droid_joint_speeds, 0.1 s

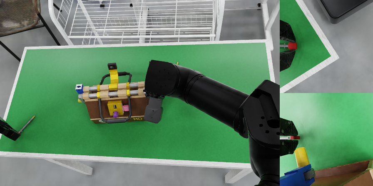R joints -76 -30 103 -79 42 -11 59, 578 -130 69, 41 -9 -91, 22 98 0, 7. L joints -81 72 -99 -101 -103 -74 6, 355 427 66, -2 2 -100, 53 85 1, 17. Camera 157 -198 915, 40 19 -90, 10 -98 -16

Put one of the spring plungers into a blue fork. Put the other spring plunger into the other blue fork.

[-0.16, -0.19, -0.07, -0.37, -0.13, -0.02, 0.26, 1.00, -0.23, 0.10, 0.10, -0.17, 0.07, -0.36, 0.06, 1.00]
